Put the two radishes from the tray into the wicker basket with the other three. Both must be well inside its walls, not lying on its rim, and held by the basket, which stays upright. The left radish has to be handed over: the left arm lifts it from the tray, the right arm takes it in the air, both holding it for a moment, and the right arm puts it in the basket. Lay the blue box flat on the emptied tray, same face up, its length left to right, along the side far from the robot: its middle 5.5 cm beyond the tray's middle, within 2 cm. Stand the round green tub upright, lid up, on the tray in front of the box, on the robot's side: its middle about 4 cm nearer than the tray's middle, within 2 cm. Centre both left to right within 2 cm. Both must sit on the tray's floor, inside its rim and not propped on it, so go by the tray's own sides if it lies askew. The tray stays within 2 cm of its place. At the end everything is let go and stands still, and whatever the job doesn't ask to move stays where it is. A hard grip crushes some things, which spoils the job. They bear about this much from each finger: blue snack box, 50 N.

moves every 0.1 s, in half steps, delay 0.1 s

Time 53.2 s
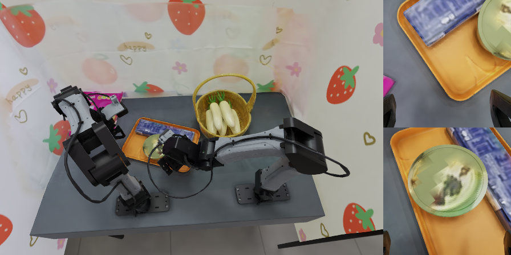C558 R475685336446570546563499577097 L423676358530593523565498424082

R496480499
R492478501
R490476500
R490476500
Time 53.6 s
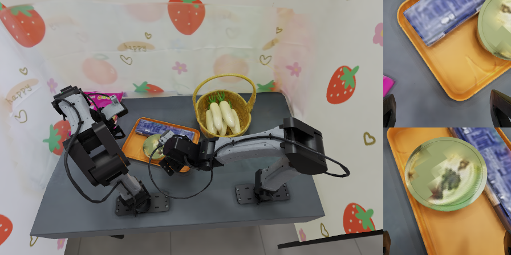C558 R475686336446571545563498578097 L423676358530593523565498424082

R492478501
R496486499
R500494498
R500494498
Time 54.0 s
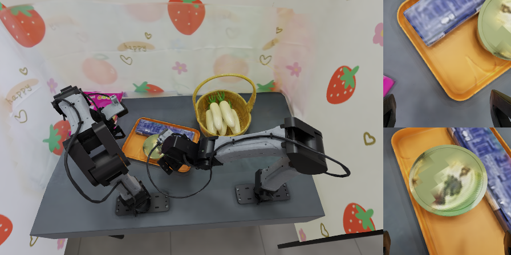C558 R474684336446571545563498578097 L423676358530593523565498424082

R500494500
R500494500
R498494500
R498496500
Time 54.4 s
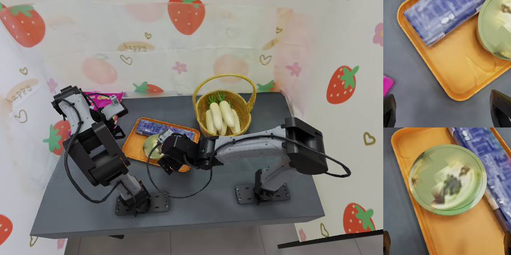C558 R474683336445570545563498578097 L423676358530593523565498424082

hold
hold
hold
hold
